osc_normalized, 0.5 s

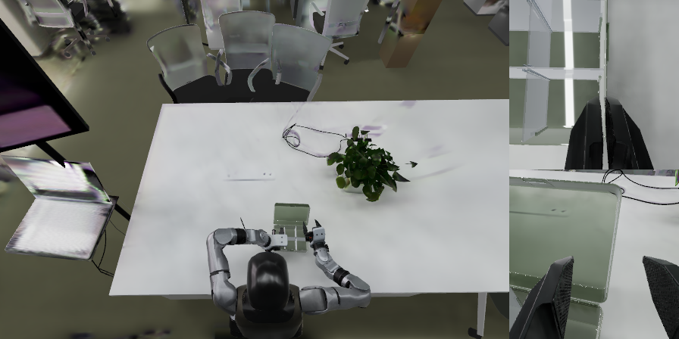R 330 -203 115, 97 16 -16, 16 -99 1, 49. L 234 -68 53, -4 -56 -83, -100 5 1, 2. Camera -89 29 1192, 55 1 -83, 0 -100 -2

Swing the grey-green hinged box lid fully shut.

[0.052, -0.048, 0.057, -0.006, 0.041, 0.455, -0.94, 0.000, 0.000, 0.000, 0.000, 0.000, 0.000, 1.00]
